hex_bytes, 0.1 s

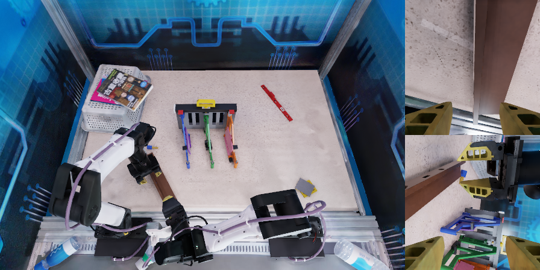R -117 841 212, -41 27 87, -14 -96 23, 50. L -205 896 323, 15 97 -18, 86 -4 50, 39. Camera 970, -1 87 49, 100 1 0

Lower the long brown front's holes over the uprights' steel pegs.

8008008008008008007387EB7F986A80C7E87FB950
